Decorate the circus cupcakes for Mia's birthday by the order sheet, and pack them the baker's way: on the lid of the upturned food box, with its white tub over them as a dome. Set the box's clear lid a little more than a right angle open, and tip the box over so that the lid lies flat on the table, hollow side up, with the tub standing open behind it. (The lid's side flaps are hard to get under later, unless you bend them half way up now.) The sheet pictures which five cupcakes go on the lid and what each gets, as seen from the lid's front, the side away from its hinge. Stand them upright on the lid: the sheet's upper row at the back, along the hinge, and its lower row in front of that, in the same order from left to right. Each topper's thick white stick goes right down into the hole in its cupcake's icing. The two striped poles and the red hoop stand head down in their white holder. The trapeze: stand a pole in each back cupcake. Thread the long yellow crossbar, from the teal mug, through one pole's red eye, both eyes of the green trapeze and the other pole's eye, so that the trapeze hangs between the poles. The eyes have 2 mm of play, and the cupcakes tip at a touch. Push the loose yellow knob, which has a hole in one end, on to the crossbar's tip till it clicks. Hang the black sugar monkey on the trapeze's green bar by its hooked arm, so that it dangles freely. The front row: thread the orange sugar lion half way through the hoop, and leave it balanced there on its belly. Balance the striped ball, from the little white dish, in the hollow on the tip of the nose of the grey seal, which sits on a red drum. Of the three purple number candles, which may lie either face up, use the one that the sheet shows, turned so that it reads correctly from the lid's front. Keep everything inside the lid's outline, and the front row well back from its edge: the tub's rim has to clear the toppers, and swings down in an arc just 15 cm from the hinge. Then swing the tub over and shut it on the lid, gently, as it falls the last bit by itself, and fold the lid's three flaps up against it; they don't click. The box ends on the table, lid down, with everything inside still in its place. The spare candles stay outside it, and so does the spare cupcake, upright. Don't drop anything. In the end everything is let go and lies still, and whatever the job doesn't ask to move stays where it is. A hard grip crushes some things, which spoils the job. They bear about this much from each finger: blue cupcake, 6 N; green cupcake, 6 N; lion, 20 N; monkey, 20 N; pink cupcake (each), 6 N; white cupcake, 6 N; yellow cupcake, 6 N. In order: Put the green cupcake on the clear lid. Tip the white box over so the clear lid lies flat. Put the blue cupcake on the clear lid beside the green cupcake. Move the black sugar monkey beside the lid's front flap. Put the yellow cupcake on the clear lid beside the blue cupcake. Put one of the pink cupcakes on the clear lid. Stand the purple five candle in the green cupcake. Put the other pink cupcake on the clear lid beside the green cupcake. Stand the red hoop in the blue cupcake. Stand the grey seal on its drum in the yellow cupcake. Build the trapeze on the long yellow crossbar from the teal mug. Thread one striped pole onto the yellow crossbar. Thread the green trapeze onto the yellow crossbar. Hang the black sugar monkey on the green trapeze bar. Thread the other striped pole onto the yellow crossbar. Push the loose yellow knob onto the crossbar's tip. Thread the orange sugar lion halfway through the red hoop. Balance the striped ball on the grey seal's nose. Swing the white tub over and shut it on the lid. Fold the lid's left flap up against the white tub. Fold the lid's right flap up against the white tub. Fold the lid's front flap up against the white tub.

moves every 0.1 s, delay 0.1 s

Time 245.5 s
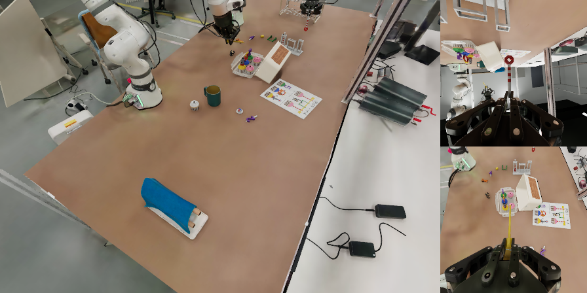C554 R508640497521593531582501442017e378554501 L626656598468516407594491466008e558569682

R544493525508500496490 L485491503492509483493
R536497519506500498490 L486492504494507487493
R537497520507500498490 L486492503493508486493
R540497522507500497490 L485491502492508485493
R545495526508500496490 L484490502491509483493
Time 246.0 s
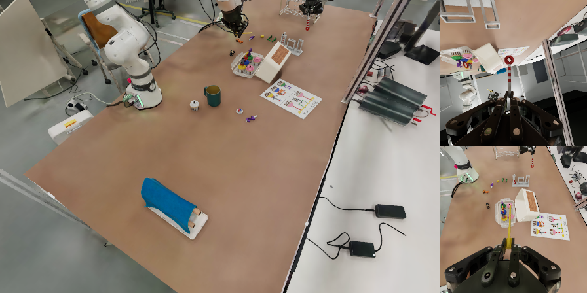C554 R518636505526589539582501443017e385553498 L624654598465514407589474463008e558569682

R537498519506500498490 L486492502493508487493
R538498520507500497490 L486493502493508486493
R541498521508500497490 L485493501492509485493
R543497524509500496490 L484493501491509484493
R537500519507500497490 L485494501493508487493e502498505
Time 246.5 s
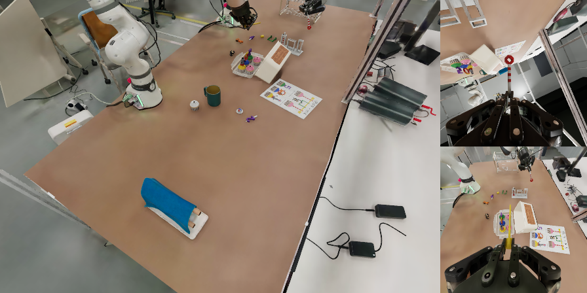C554 R529631514531583546583500444017e391552496 L622653597462512408582458461008e558569682

R535502517507500497490 L486495501493508488493
R532503514506500498490 L487495502494507489493
R530504513506501498490 L489495504494506490493
R528505511505501498490 L490495505494506491493
R525506510505501498490 L490494505495506492493
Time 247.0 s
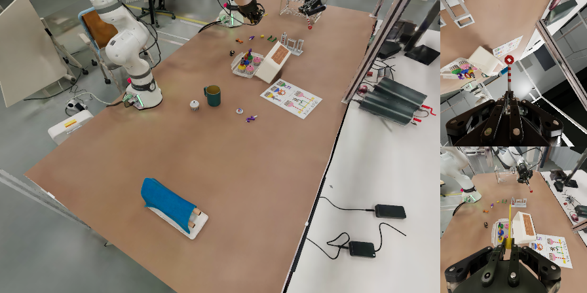C554 R538629521535578552583500445017e398552494 L619652595460511409574446460008e558569681

R522506508504500499490 L490494506495506493493
R520507506503500500490 L491495506496505494493
R519507505503501500490 L491495506496505494493
R519507505503501500490 L491495506496505494493
R518507505503501499490 L491495506496505494493
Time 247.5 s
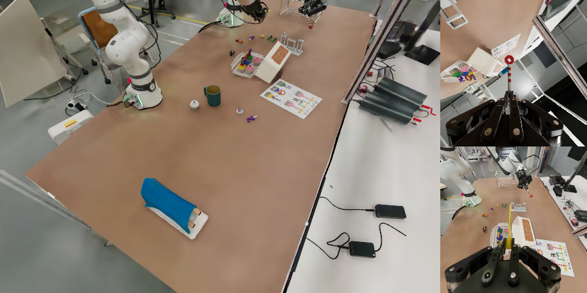C554 R542628524536575555584500445017e401553493 L619652594459511410570441461008e558569681

R516508504 L491495506496505496493
R513509502 L492495506497505497493
R511510500 L492496506498504497493
R511510499 L493496507498504497493
R510510499 L494497506498503498493
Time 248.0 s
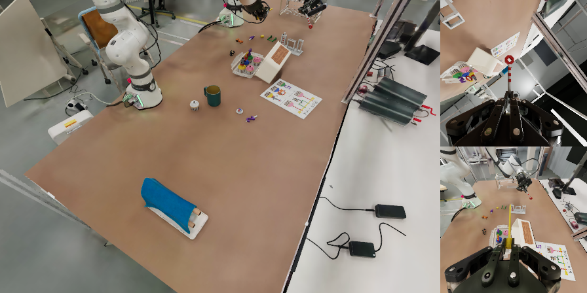C554 R544627526537573557584500445017e402553493 L618652595457510410568438460008e558569681

R510510499 L496496504
R509509499 L498497502
R507506499 L498498500
R504502500 L499498500
hold
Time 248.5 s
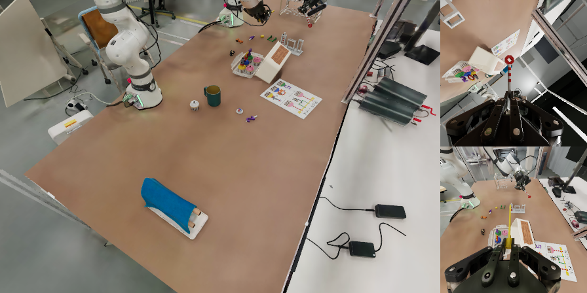C554 R546630525537573557583501444017e405553492 L617651596455510411566436460008e559569682

R499498500
R498498500
R497499499
R497499499
R497499499
R497499499
R497499499
R497499499
R497500499
R497500499
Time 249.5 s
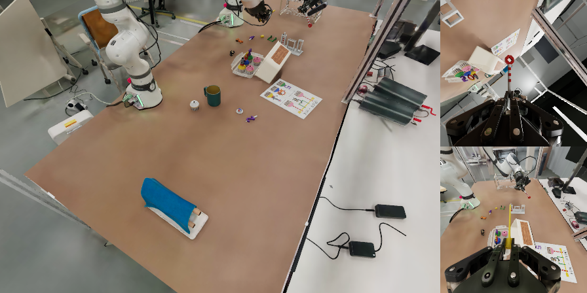C554 R547629526537573557583501445017e406553492 L616650596455509411566436460008e559568682

R509500509505500497490 L496500498497502495493
R521499519510499493490 L493498495493504489493
R525500521511499492490 L491498494492504487493
R522504515507499494490 L488497492489506484493
R517506508504499497490 L485496490487507481493
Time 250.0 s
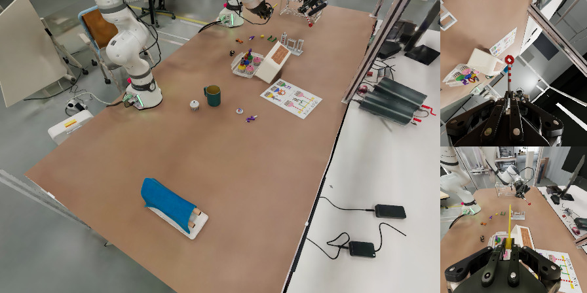C554 R550627530541566563583501444017e407554492 L615650595454509412559429462008e559569682

R513504504502499498490 L482496488484508479493
R511501503 L481496487483508477493
R510500503 L481497486483508477493
R510500502 L481498486483508477493
R509501502 L481499486482508477493
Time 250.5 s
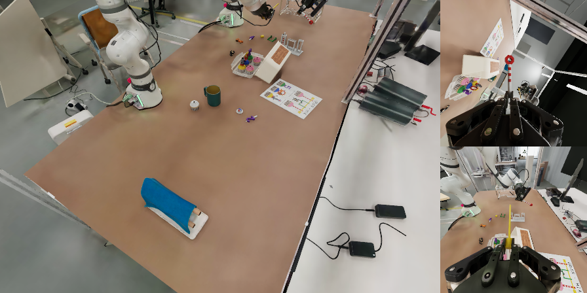C554 R551628531542564564583500445017e409554492 L609649592449505414536411473008e558569681

R507502502 L481500486482508477493
R504502502 L482501485481507478493
R502501501 L482502485481507478493
L482503484481507478493
L483504483481507479493
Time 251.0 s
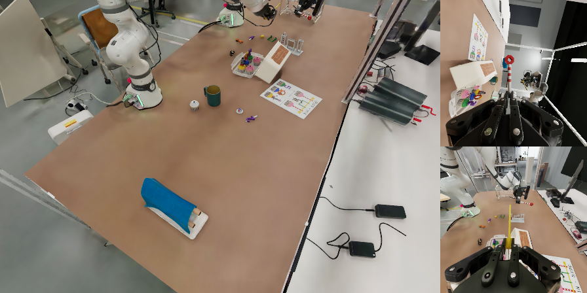C554 R554629531542563565584500445017e411555491 L602647588443501418508401493008e557569680

R498499500 L483504482480506479493
R498499500 L484504481480506479493e506511489
R498500500 L484504481479505480493e507511488
R498500499 L485503481479505480493
R498500499 L487504482478505481493
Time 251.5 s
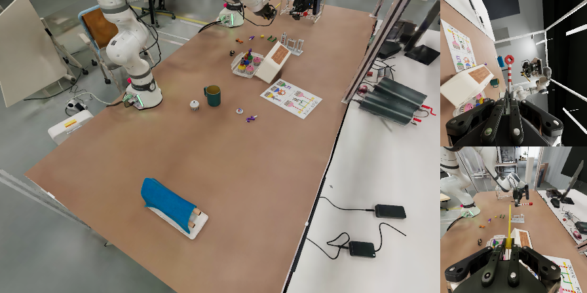C554 R554629532542563565584500445017e411555491 L594647583437498422482403517008e557570678

R498500499 L488503483478504481493
R498500499 L488504483477504482493
R498500499 L488504482477504482493
R498500499 L488503481477503483493
R498500499 L488503480476503483493
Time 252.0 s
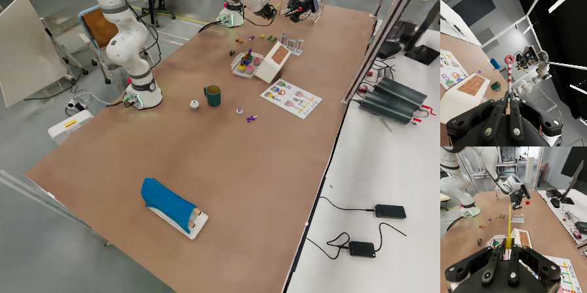C554 R554629532542563565584500445017e411555491 L587648579432495427461418542008e558572676

R498500499 L488503479476503483493
R498500499 L488503479476503483493
R498500499 L488504479476503484493
R498500499 L488504479476502484493
R498500499 L488504479475502485493
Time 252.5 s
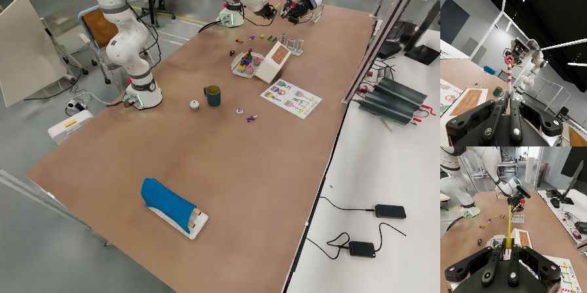C554 R554629531542563565584500445017e411555491 L581647574428491432447445564008e558575672

R498501500 L489504480476502485493
L493504483482501490493e508516488
L495504484483501491493e508515489
L496503486484501492493
L498503487484500492493
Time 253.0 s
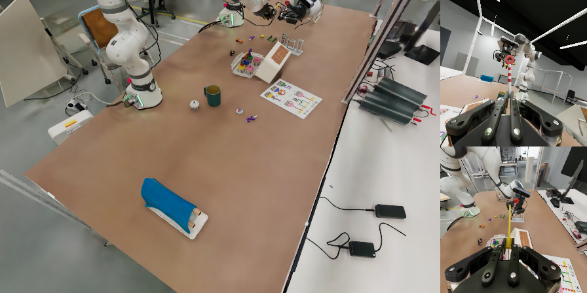C554 R553629531542564565584500445017e411554491 L576648570424487436441471576008e559577669

L500503489488500495493
L500503489488501495493
L500502489486501494493
L499502488484501493493
L499502489487501495493
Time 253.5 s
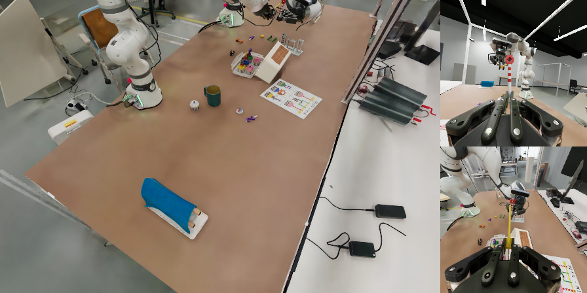C554 R553629531542564565584500445017e411554491 L574647568422486439440490579008e559579668

L501503491491500498493
L503503492494500500493
L504502494496500502493
L504502494497500502493
L504502494498500502493
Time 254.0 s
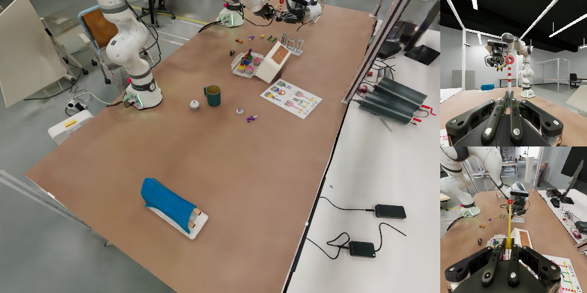C554 R553629531542564565584500445017e411554491 L574647567421485440440499580008e560581667

L503503495
L502502496
L501501498
hold
hold
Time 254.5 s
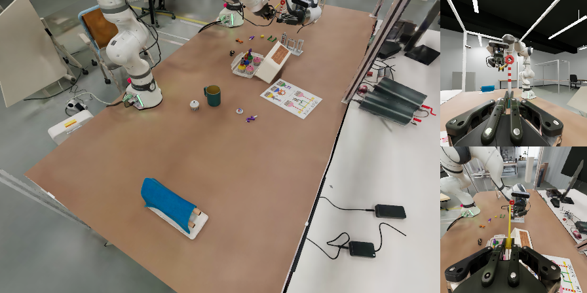C554 R553629531542564565584500445017e411554491 L574648565421483441440499580008e561583665

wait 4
L497499500501499499493
L494499499502498498493
L492499497502498497493
L489499496503497496493
L490500497503497496493
L491501498503497497493
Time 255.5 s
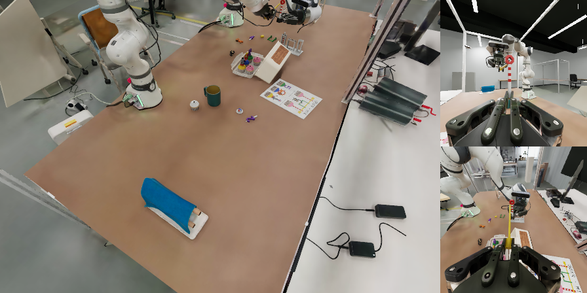C554 R553629531542564565584500445017e411554491 L574648564421484441440500580008e561583665

L493502500503497497493
L495503500503497498493
L496503500502498498493
L496503500502498498493
L496502500502498498493
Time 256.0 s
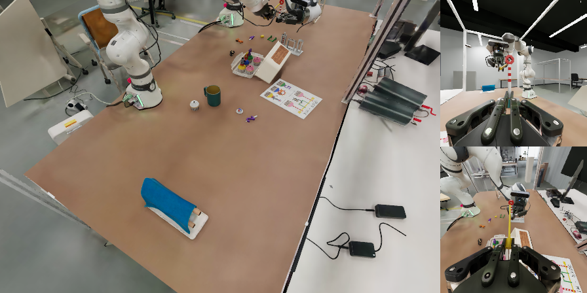C554 R553629531542564565584500445017e411554491 L573648564422485440439499579008e559581666

L497501501
L498500501
hold
hold
L501502501
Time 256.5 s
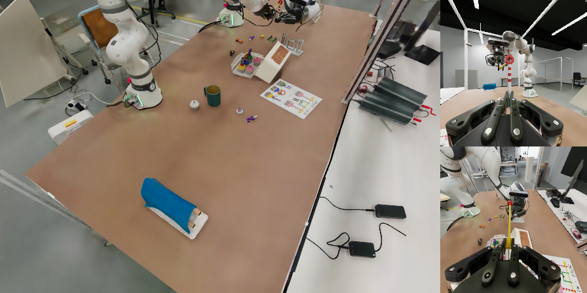C554 R553629531542564565584500445017e411554491 L572648564423487438438499578008e558579667

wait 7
L501501501
hold
hold
hold
L499501499
L498500497
L497500495
L496500493
L496500492
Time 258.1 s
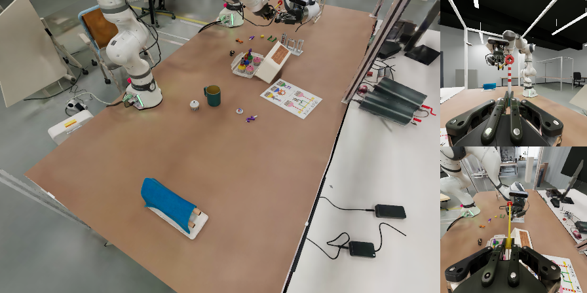C554 R553629531542563565584500445017e411554491 L571648564423487438438499578008e558579667

L496500490
L497500489
L495499486
L495499485
L494499485
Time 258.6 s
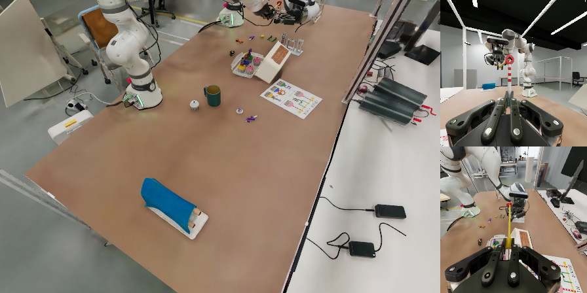C554 R553629532542563565584500445017e411554491 L570648563422488439438499579008e557579666

L495499486
L496499488
L497498490
L499498491
L499498491
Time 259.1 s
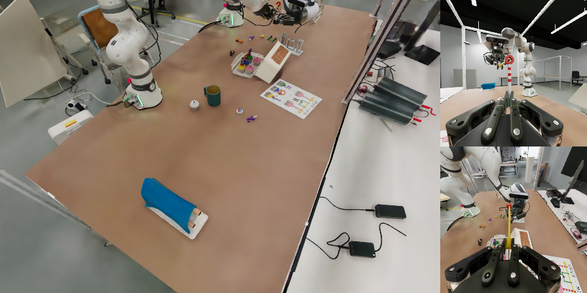C554 R553629532542563565584500445017e411554491 L569649562422488439439500579008e557580665

L500498492
L500498495
L501498497
L502498499
L503498500
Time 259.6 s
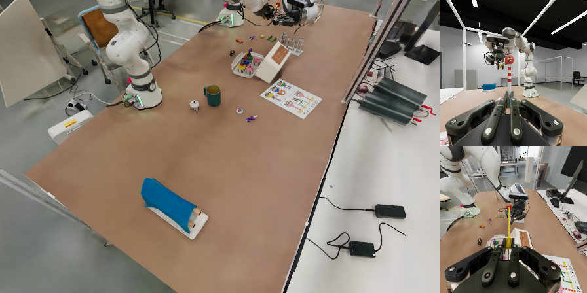C554 R553629531542563565584500445017e411554491 L568649559422487439438500578008e556580665

L503499501
L503499501
L503499501
L502499501
hold
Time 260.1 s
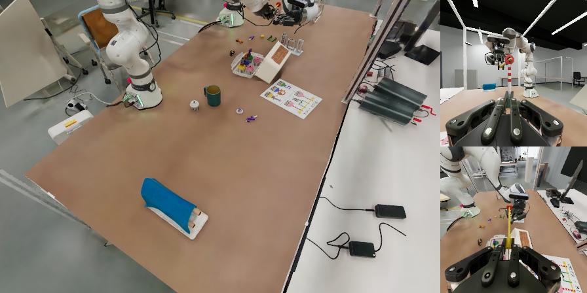C554 R553629531542563565583500445017e411554491 L569648559422487438438499578008e556580665

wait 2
L494500490
L487500480
L481501470
L477502465
L476504463
L476505463500500500493
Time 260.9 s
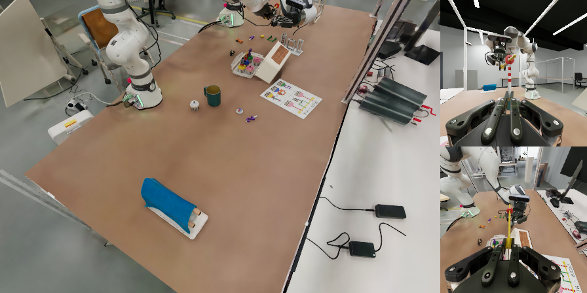C554 R553629531543563565583500445017e411554491 L564648552423486438437499578008e555581663

L483505473
L484505476
L486505478
L487504478
L489504483
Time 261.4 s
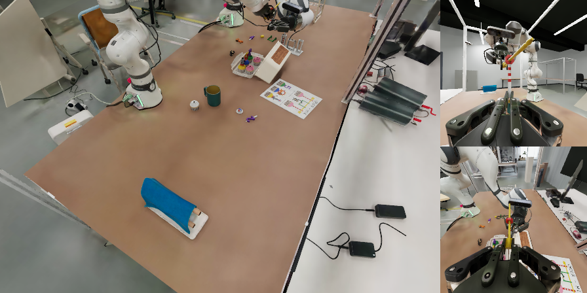C554 R553629531542563565583500445017e411554491 L558648543423485438437498578008e553583660

L490504484
L491504486500499499493
L491504486
L491503487
L491503487
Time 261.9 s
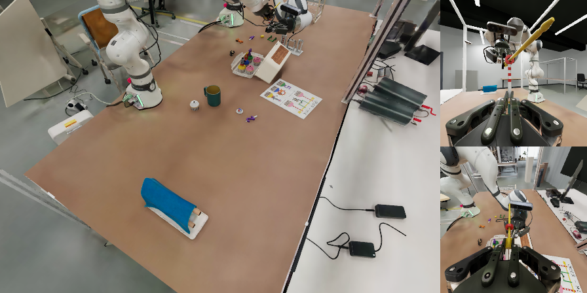C554 R553629531542563565583500445017e411554491 L556648538424485437437498577008e552585658

L492503488
L492503488
L493503490
L494503492
L496503494
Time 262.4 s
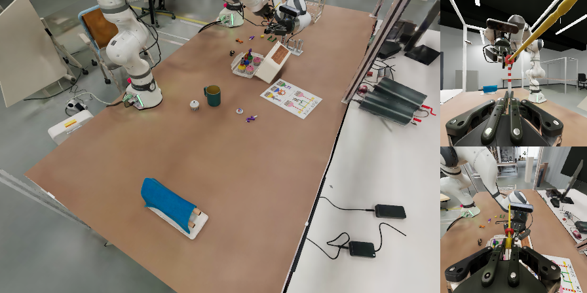C554 R553629531542563565584500445017e411554491 L554649535424485437436499577008e552586657

L496503495
L497503496
L498502498
L499502500
L501502501
